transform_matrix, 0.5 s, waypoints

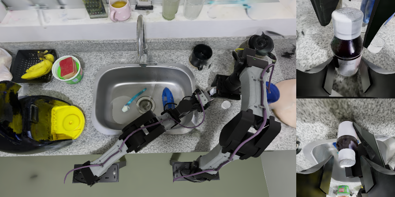R 351 -329 278, 0 -1 -100, -98 18 -1, 55. L 350 -328 199, 47 -88 2, -88 -47 0, 47. Camera 78 -20 1001, 32 0 -95, -2 -100 -1
right matrix: -0.179 -0.984 0.004 0.351 -0.984 0.179 -0.011 -0.329 0.011 -0.006 -1.000 0.278; gripper: 0.055
left matrix: -0.006 -0.884 0.467 0.350 0.015 -0.467 -0.884 -0.328 1.000 0.001 0.016 0.199; gripper: 0.047

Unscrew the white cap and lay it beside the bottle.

right matrix: -0.181 -0.983 0.004 0.351 -0.983 0.181 -0.012 -0.329 0.011 -0.006 -1.000 0.278; gripper: 0.000
left matrix: -0.006 -0.884 0.467 0.350 0.014 -0.467 -0.884 -0.328 1.000 0.002 0.015 0.199; gripper: 0.002
